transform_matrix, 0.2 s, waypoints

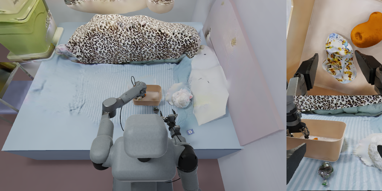R 423 -197 218, 95 17 -26, 17 -99 0, 100. L 644 34 29, 17 5 -98, 31 -95 1, 57. Camera -133 11 1383, 51 -1 -86, 0 -100 1
right matrix: 0.253 0.171 0.952 0.423 0.045 -0.985 0.165 -0.197 0.966 0.001 -0.257 0.218; gripper: 0.100
left matrix: 0.935 0.310 0.173 0.644 0.306 -0.951 0.050 0.034 0.180 0.006 -0.984 0.029; gripper: 0.057

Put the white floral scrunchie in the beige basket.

left matrix: 0.936 0.306 0.173 0.644 0.302 -0.952 0.053 0.032 0.181 0.003 -0.983 0.028; gripper: 0.061
